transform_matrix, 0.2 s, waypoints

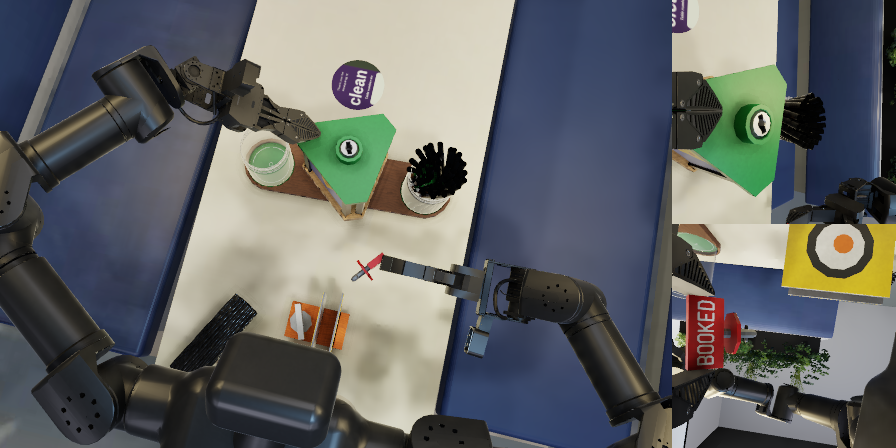R 291 -121 232, 3 100 -6, -12 6 99, 72. L 501 61 227, 2 -83 -56, -100 -3 0, 0. Camera 166 -68 1259, 17 4 -98, 22 -98 -1
right matrix: -0.992 -0.123 0.030 0.291 0.022 0.062 0.998 -0.121 -0.125 0.990 -0.059 0.232; gripper: 0.072
left matrix: 0.020 -1.000 0.023 0.501 -0.560 -0.031 -0.828 0.061 0.829 0.004 -0.560 0.227; gripper: 0.000

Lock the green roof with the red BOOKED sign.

right matrix: -0.958 -0.287 0.008 0.303 -0.026 0.114 0.993 -0.108 -0.285 0.951 -0.116 0.244; gripper: 0.030
left matrix: 0.024 -0.999 0.034 0.501 -0.567 -0.041 -0.823 0.061 0.823 0.000 -0.568 0.224
